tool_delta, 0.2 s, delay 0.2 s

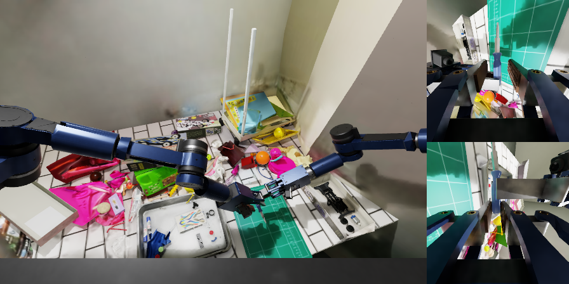R 155 658 322, -85 47 -22, -45 -88 -13, 13. L 148 655 290, 61 77 17, -75 64 -19, 33. Base. Camera 794, 0 75 66, 100 0 0

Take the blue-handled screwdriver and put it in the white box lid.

R501499489500500500487 L505500490500501500502 B500500500
